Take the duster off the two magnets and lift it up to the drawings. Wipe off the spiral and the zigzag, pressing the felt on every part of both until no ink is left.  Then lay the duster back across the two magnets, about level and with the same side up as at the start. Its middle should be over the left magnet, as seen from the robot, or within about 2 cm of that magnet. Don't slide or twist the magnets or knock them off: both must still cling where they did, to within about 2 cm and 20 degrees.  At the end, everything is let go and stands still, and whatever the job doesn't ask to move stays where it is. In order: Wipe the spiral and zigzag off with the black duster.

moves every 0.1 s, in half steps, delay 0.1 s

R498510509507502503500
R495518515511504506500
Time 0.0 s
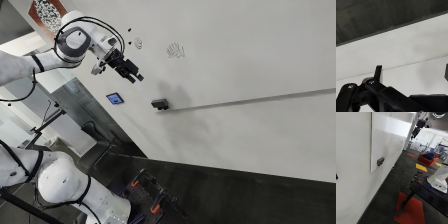C528 R436548429520598506433509573084e342480335

R487544537527508513500
R482564554540514519500
R476582566551516523500
R473592571556518526500
R472594573558518527500
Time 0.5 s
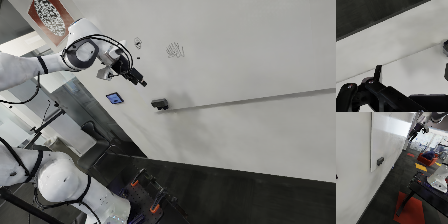C528 R433559439510595529439483578084e345479335

R472592573558518527500
R474592572558518525500
R475592570558518523500
R478584565553516522500
R487566545538512515500
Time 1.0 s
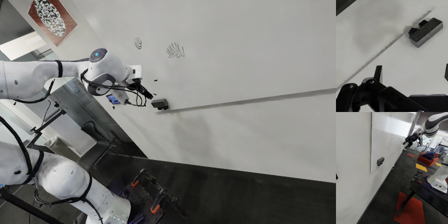C528 R428574452499580560454447571084e352479335

R492558544533512512500
R499540537526510507500
R497546545533510510500
R504536540528508507500
R503550556537512511500
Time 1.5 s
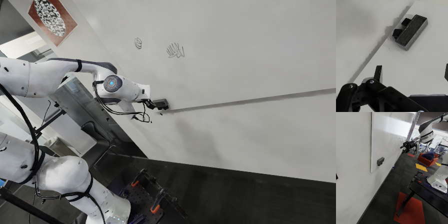C528 R423586459497565576467428561084e361479342

R500560571546514515500
R498576584553516518500
R501590587555518520500
R505598587554520518500
R504602583554520518500
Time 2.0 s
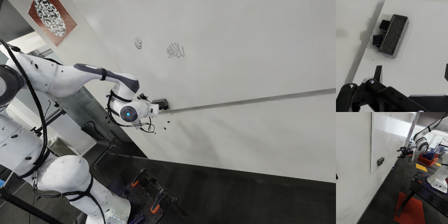C528 R418598473497534594487407533084e368483363

R503604579553520518500
R506594570546518517500
R506584564540516515500
R510562553530512508500
R512542542524510506500
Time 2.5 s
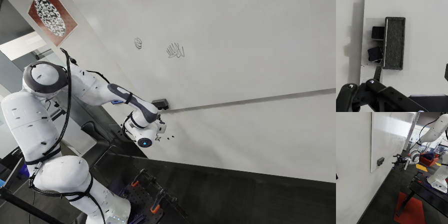C528 R415614483505506600502400506084e376496390

R514522530516506501500
R516506521512506500500e532526516
R517498515508504498500e527514501
R516492511506504499500
R514490507506504497500
